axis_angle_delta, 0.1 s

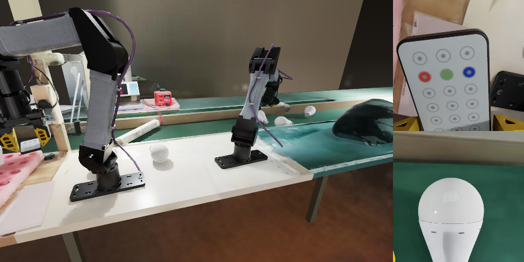R 386 -632 74, 59 -29 -76, -15 -96 25, 89. L 54 408 146, -1 -3 -100, 27 -96 2, 44. Camera -526 150 366, 87 -33 -37, -35 -94 0

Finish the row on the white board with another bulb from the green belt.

right position: 1.9 0.0 -2.9; rotation: 0.24 0.85 -0.47 6.0; gripper: 8.9
left position: -2.5 0.7 -2.8; rotation: 0.21 -0.08 -0.98 6.1; gripper: 4.0
